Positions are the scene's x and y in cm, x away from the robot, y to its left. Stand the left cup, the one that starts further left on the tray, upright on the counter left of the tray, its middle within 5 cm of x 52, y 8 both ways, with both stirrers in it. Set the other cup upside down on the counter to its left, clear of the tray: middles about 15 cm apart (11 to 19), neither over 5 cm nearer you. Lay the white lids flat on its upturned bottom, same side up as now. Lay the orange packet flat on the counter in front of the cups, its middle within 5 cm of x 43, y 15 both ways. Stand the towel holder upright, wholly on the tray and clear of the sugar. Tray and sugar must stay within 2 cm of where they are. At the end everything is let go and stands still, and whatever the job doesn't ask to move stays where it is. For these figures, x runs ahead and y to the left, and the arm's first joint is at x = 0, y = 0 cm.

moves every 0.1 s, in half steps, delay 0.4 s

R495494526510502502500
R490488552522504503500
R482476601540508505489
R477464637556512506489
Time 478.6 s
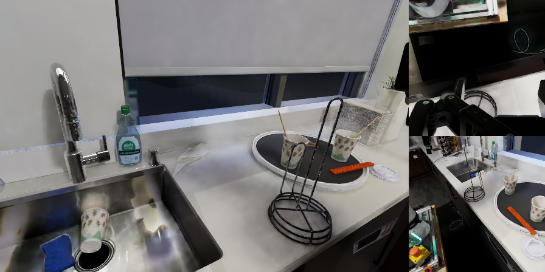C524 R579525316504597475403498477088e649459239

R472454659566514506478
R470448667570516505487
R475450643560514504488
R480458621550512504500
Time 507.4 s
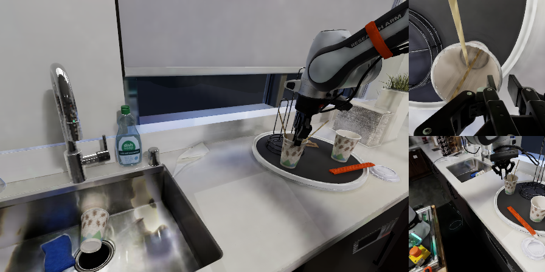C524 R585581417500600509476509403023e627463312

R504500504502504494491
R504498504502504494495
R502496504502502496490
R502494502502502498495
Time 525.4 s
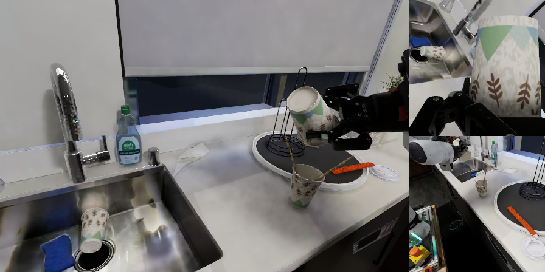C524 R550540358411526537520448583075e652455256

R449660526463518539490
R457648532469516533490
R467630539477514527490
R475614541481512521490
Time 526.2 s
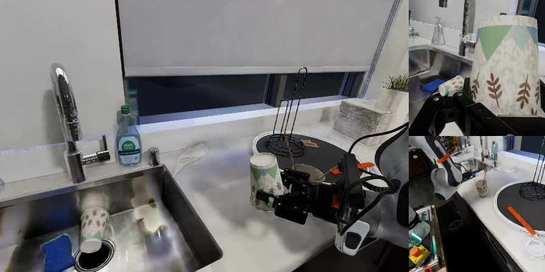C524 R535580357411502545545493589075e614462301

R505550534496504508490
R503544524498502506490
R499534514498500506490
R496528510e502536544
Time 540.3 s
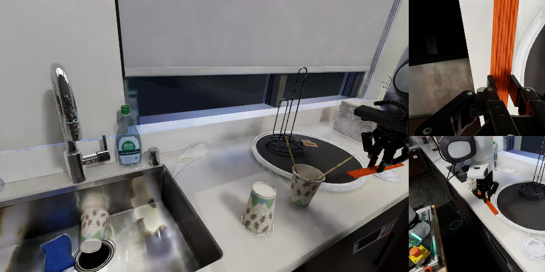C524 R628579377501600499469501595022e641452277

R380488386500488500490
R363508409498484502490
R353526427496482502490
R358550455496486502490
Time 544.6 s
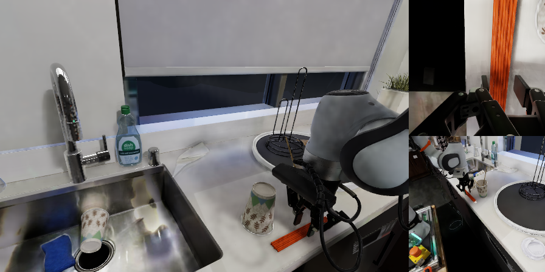C524 R570603349501600498454502589037e624455288

R639380469504498506500
R633398481504498506500
R628416493504496506500
R623448520504494506515
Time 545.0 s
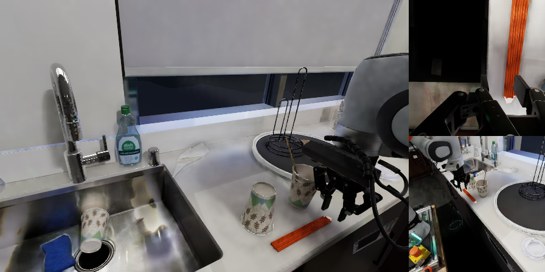C524 R586586346503600498454503589037e636452267

R620474540502494506515
R615506568500496504529
R611530588498496502519
R606546612498496502533
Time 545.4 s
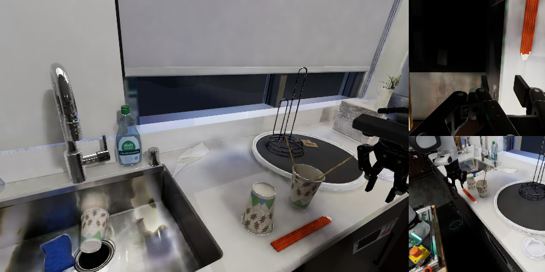C524 R606572346502600500455501589039e646455249

R603554630498498502525
R605558642498500500518
R608560648498500500509
R612556650498502498500
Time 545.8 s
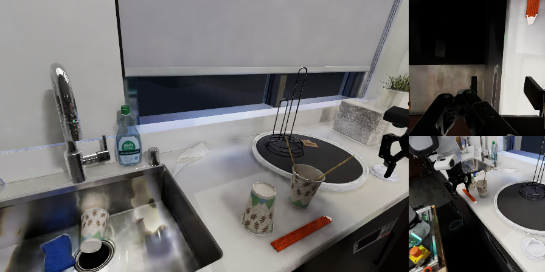C524 R624573355500600501455499589070e646454251

R614554652498504498500
R614550652498508500500
R612550654498508500500
R614548654500508500500
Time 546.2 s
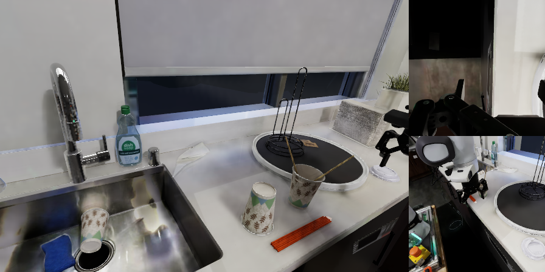C524 R640580373500600501457499590088e643452271

R614548656500508500500
R616548654500510500500
R616548654500510500500
R614546648498508500500
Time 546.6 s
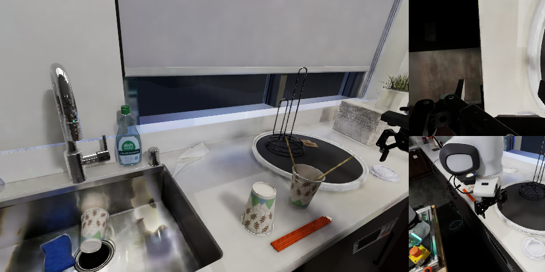C524 R656585391500600500463500593088e641455293

R609544644498508500500
R586536619
R566528598500502502500
R536518567
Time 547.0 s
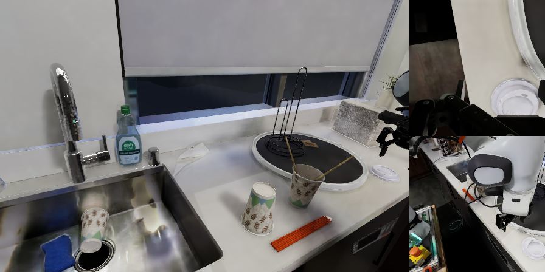C524 R673591410501600500469500595088e642464313

R516508543
R503500528
R499496520
R499496518
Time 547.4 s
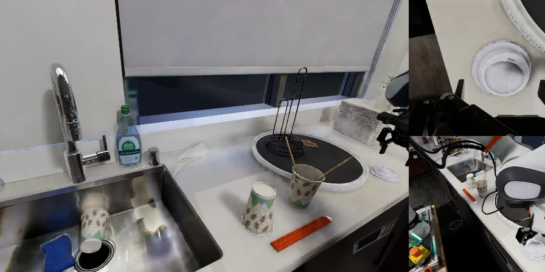C524 R685596423501600500473501596088e645473325

R499496516
R500498512
R502500508
R502502504
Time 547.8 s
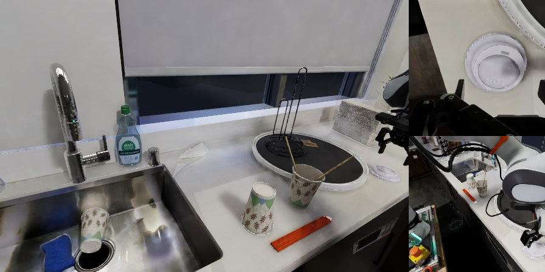C524 R685596425501600500473501596088e645475328

hold
hold
hold
hold
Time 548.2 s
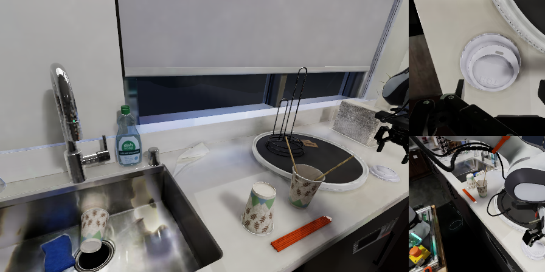C524 R685596427500600500472500596088e645476328

hold
R502514498
R502530498
R502554498
R504572498
R504574504
R504566506
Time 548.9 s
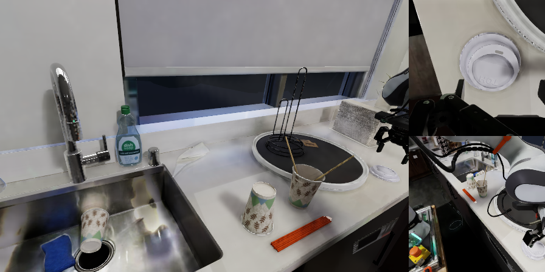C524 R685597427499600500472500596088e645477330

R500550508
R500534510
R498522512
R498516512
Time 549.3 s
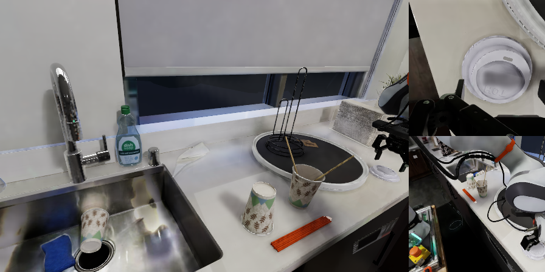C524 R686607425499600498472502596088e645480333

R498510512
R498506510
R498504510504500500493
R498504510504500500493
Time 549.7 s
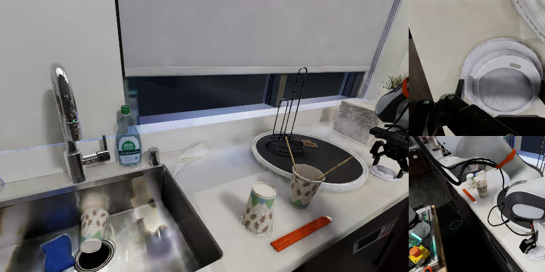C524 R686612425500600498472502596088e646483335

R498504510504500500474
R498504508504500500480
R498504508504500498460
R498506504502500498460
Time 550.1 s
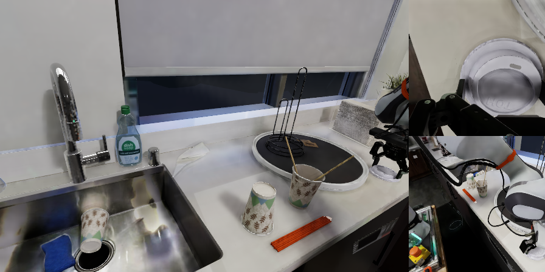C524 R686612426500600498472502596080e646483335

R498502500502500498460
R500498498500500500460
R500472496
R500448496
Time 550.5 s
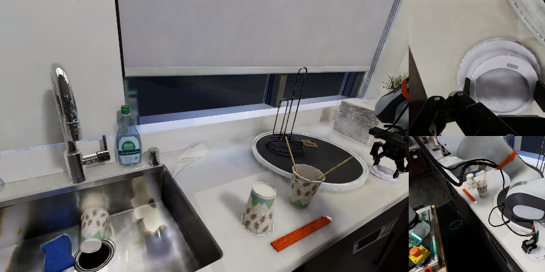C524 R686612427500600500472500596074e646483335

R500432494
R500422490
R499436484
R501454480
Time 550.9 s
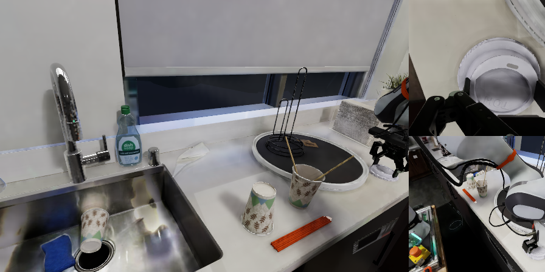C524 R686611428500600501472499596074e646482334

R503472478494500498490
R503482476494500496490
R503486480494502496490
R499490484
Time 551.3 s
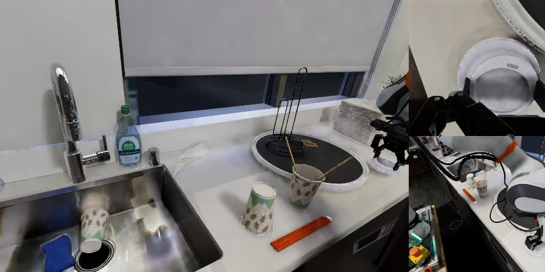C524 R685603430499600503472497596074e646480332

R496494488
R494498492
R494500496
hold
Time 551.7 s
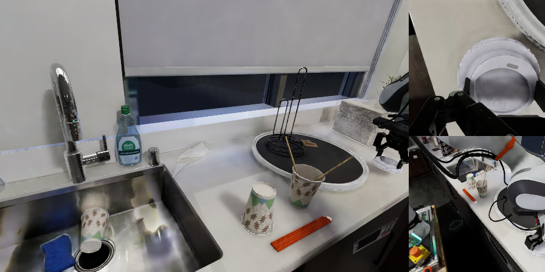C524 R687602427500600500471500596074e646479331

hold
hold
R504500502
hold
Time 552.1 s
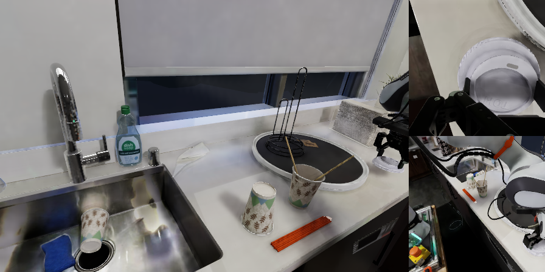C524 R685601426500600499472501596074e645478331

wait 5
R488490498502498500490
R476482493502496500490
R439454476502492500490
R409432463502488500490
R382410448502486502490
R368398437500484502490
R365394429500484502490
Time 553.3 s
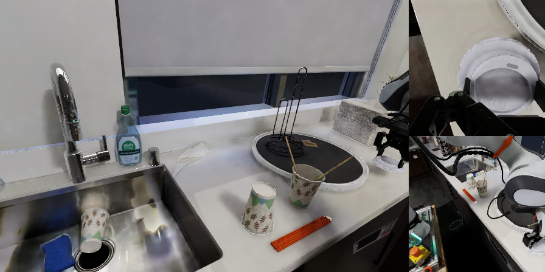C524 R684599426501600499471501596074e644475328

R367394423498484502490
R369396421498484502490
R369398421498484502490
R369402423498484502490
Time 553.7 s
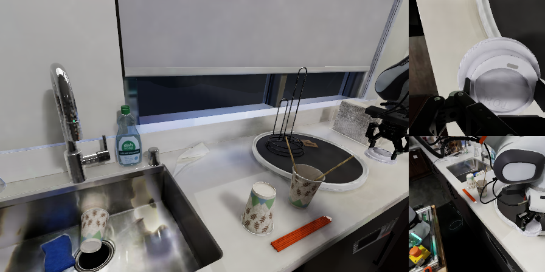C524 R665586421501600501462500593074e639467317

R369406423498484502490
R369416421498484502490
R369424421498484500490
R369436419498484500490
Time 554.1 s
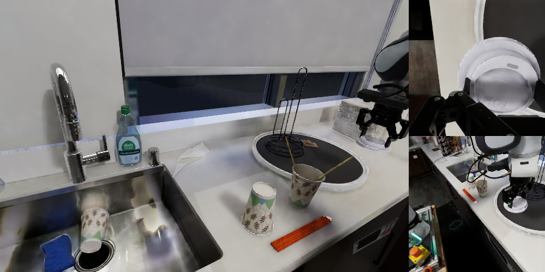C524 R645570412501600501454500589074e637458302

R367444417498484500490
R367456415498486500490
R365462413498486500490
R365472411498484498490
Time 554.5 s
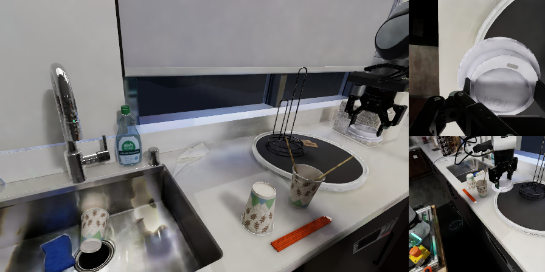C524 R624558402500600501446499584074e637454289

R363480409498484498490
R363488411498484498490
R363492413498484500490
R365510421496484500490
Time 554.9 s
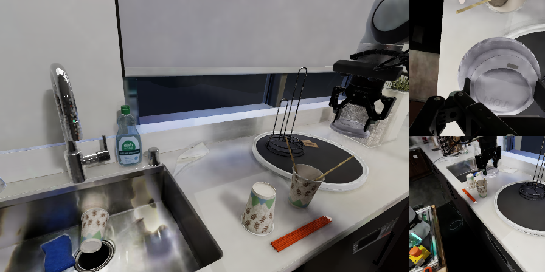C524 R602552390500600501439499579074e637452280

R365524427496486500490
R368552441496486502490
R364576455496486502490
R369600471496486504490
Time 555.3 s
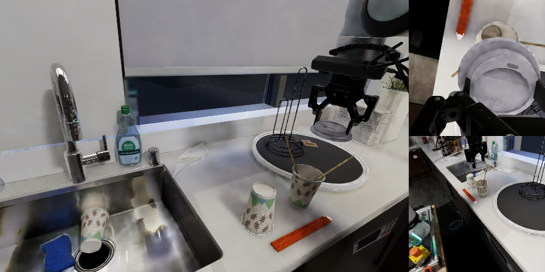C524 R581551377501600502432499573074e636452275

R371614481494486504490
R396598492494490502490
R418576499496494502490
R444542510
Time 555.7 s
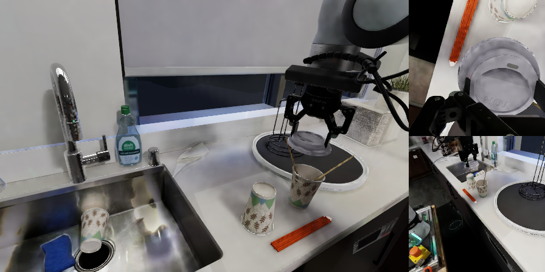C524 R562558367502600502425500567074e631452278

R463516515
R475500517
R479496515
R480498513
